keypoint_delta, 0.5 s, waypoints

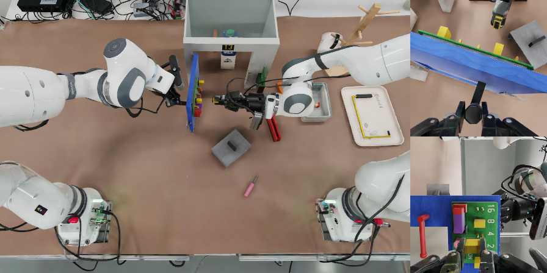R 43 830 466, -100 1 10, -2 -100 -4, 20. L -116 832 470, 36 93 9, 24 0 -97, 23. Camera 1043, -1 94 35, 100 1 0

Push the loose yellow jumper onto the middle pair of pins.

R464492512500476504501517507 L500500500494500522505500478
